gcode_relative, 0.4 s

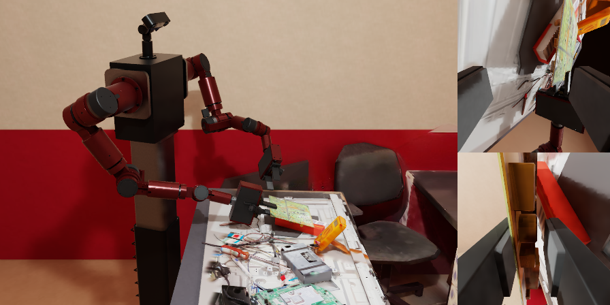R 591 -177 100, 87 41 -29, -26 -13 -96, 18. L 539 30 116, 36 -76 -54, 46 -36 81, 60. Camera 990 -1736 911, -32 88 -34, 94 34 0

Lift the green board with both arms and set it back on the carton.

T1 G91 G1 X-4.0 Y-0.8 Z-14.5 A-3.4 B7.3 C-0.1 S0.0
T2 G91 G1 X2.7 Y15.5 Z8.3 A0.0 B0.0 C0.0 S59.5
